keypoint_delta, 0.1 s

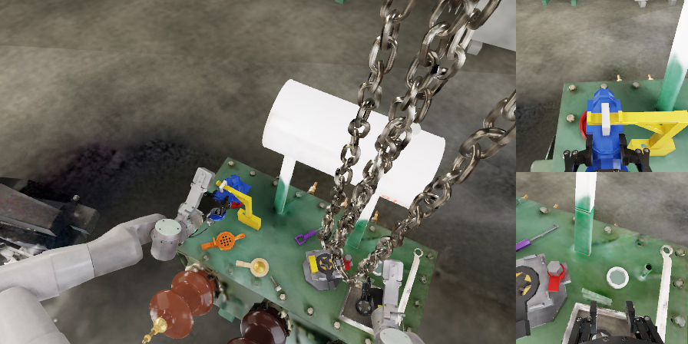R 316 991 248, 18 67 72, 98 -9 -16, 35. L -113 964 494, 41 55 73, 88 -1 -48, 32. Camera 1107, 0 86 52, 100 0 0

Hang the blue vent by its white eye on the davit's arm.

R482501488474498499484500509 L499503499471502514527502484
